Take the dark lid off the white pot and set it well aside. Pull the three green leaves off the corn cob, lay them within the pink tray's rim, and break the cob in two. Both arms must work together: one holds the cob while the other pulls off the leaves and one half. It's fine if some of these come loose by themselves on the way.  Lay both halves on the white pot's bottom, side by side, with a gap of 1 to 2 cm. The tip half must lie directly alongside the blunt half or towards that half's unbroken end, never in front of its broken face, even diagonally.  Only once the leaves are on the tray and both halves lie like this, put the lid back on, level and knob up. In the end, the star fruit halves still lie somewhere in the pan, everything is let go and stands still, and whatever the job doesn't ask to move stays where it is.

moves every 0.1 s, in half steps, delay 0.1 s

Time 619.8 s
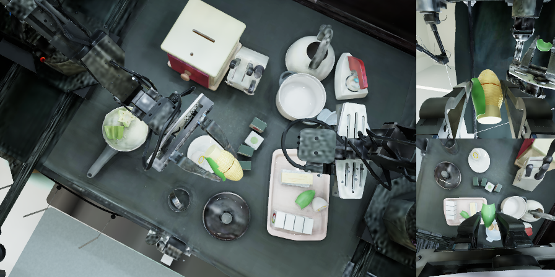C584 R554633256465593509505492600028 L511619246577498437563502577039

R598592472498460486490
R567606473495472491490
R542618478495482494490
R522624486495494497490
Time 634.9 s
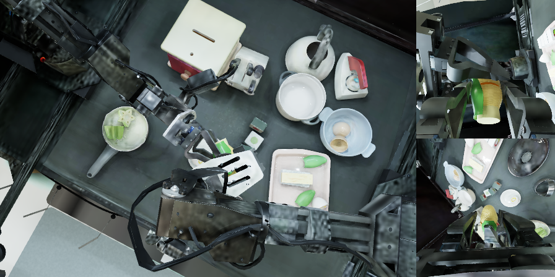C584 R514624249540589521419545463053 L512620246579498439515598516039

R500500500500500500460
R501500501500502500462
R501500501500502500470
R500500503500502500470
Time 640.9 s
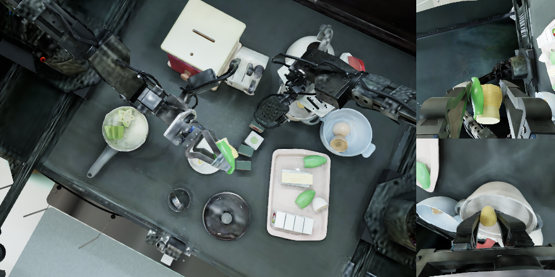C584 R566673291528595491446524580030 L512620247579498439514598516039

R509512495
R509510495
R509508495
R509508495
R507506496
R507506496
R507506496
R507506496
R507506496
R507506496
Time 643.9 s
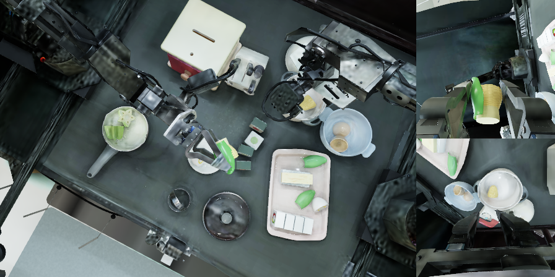C584 R568650290531594489448526581041 L512620247579498439514598516039

R490480504503496503500
R488482505504496504500
R488484505504496504500
R488484505504496504500
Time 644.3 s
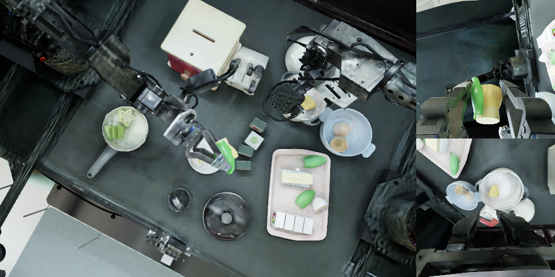C584 R568649290531594489448527581041 L512620247579498439514598516039

R490484504504496504500
R490484504
R490484504
R490484504
R490484504
R490484504
R490484504
R490484504
R491484505
R491488502
R493488504
R491490502
R491490502
R491490502
R491490502
R493490504
R493492501
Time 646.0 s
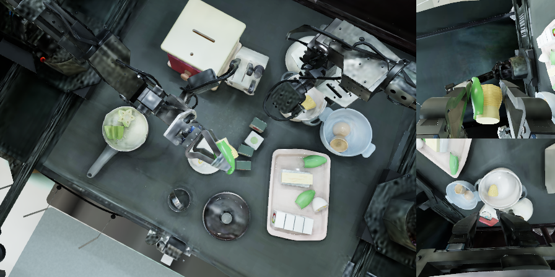C584 R567648291530595490447526581041 L512620247579498439514598516039

R494494500
R496498498
hold
R497500497
hold
hold
hold
R496498498
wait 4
R494482503 L499500499510500494490
R491466505 L500498500519500486490
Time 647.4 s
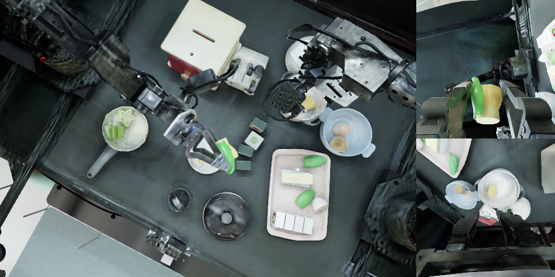C584 R567646291530595491446524581041 L512620247579498439515597517039

R488418508 L499498499543502467490
R482376510 L496496496562502453490
R475366499504500502500 L499494496573502443490
R465378488508498506500 L497494494574502442490
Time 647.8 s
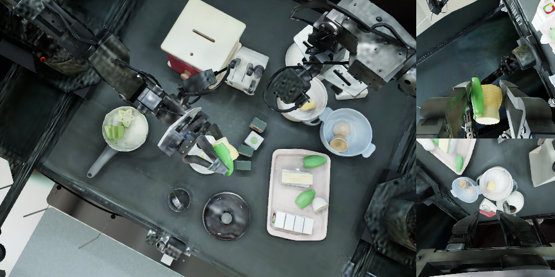C584 R564632293530595491446524580041 L512621247579499438536582545039

R438414470518490514500 L497492494574502442490
R416444460524488518500 L497490494574502442490
R395466446528484526507 L496488493573502440490
R387476437531482532507 L498490491573502443490
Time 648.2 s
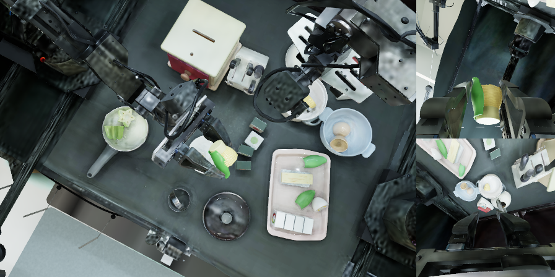C584 R553617287522598503440511579042 L512621247578500438559532574039

R387478427529482536507 L499488493552502456490
R391480420525482537500 L499488493534502472490
R398478409520482538505 L499490496515500487490
R401474401516482539500 L497492494505500493490
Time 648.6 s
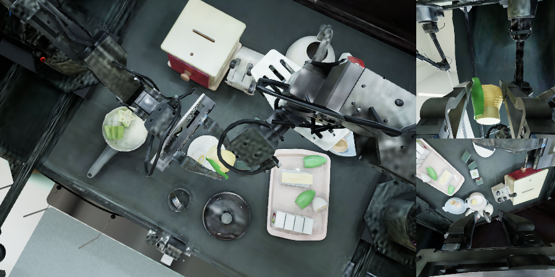C584 R532612274498598522431483571051 L512620246578501437563491577039

R407470393513482542505 L499494496
R412468386510482542500 L497494497
R437476409505486533500 L499494499
R460486437502490523500 L499496499
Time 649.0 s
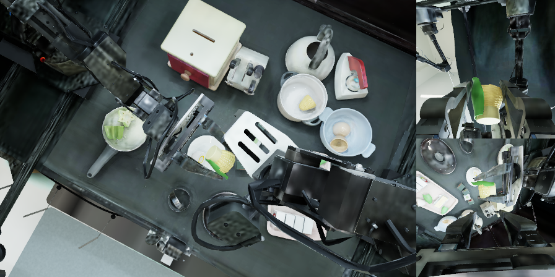C584 R514604252467591527431458559056 L512620246578500437562489578039

R482498473501498510500 L499496499
R493506493 L499496496
R500510500 L499496496
R500510500 L497496497
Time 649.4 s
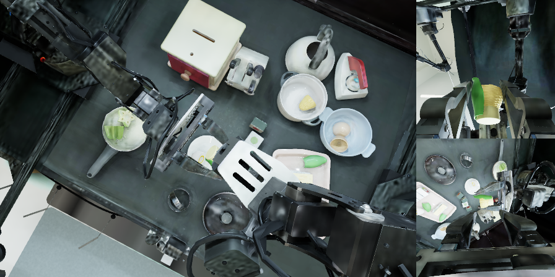C584 R512603249463589527432454557056 L512620246578500437562489578039

R500510500 L497498497
R500510500 L499496496
R500510500 L497496497
R500508500 L497498497
R500506500 L499496496
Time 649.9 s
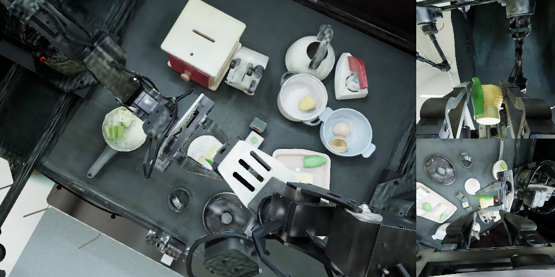C584 R512603249463589527433454558056 L512620246578500437562489578039

R500504500
L499496499
L497498497
L497498497
L499494496
L497498497
L499496499
L500496497
L497498497
L499494496
hold
hold
L499496499
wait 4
L499496499
hold
hold
R496510504497496500500
R491518505493494498500
R485540516487490498500
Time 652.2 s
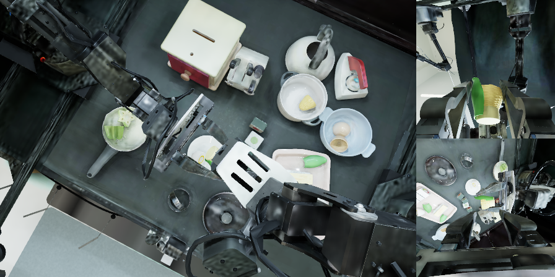C584 R512605248463589526432455557056 L512620246578500437562489577039

R481558530482488498500
R483556532484492501500
R484548525490496501500
R488532513
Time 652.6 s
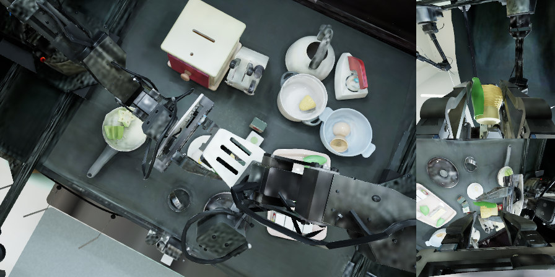C584 R508615252463591515427461556056 L512620246578500437562489577039

R492520509
R498510507
R503502506
R502500509
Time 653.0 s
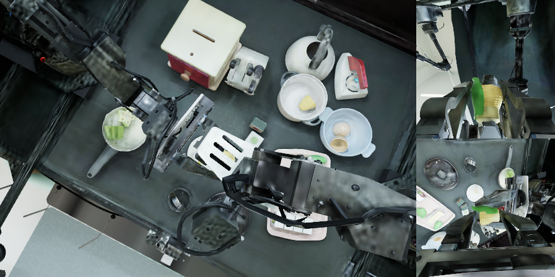C584 R507618252462592514427461556056 L512619246578499437562489577039

R502498509
R504498507
R503498506
R504498507
R503496506
R504496507
R502496509
R503496506
R503496506
R502496509
R504496507
R503496506
R505486506
R509478508
R510472505
R510462505
R505470509
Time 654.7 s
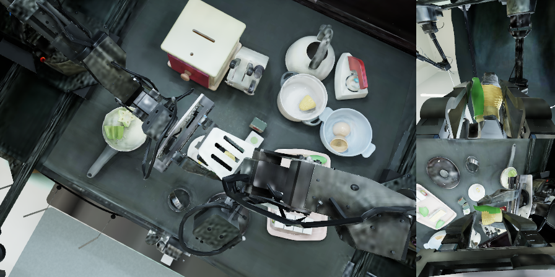C584 R508618252465593514426463556057 L512619246578499437562489577038

R500480508
R497486508
R495492512
R498494510
